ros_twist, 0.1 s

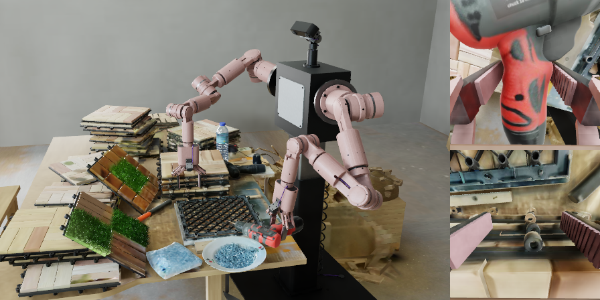R 454 -99 68, 2 3 -100, 98 -20 1, 81. L 278 389 77, 10 -9 -99, 22 -97 11, 57. Camera 944 1675 908, -32 -88 -34, -94 35 0

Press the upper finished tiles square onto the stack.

right_twist: {linear: {x: 0.003, y: 0.017, z: 0.009}, angular: {x: 0.04, y: -0.03, z: 0.12}}
right_gripper: {position: 0.081}
left_twist: {linear: {x: 0.000, y: 0.000, z: 0.000}, angular: {x: 0.00, y: 0.00, z: 0.00}}
left_gripper: {position: 0.016}
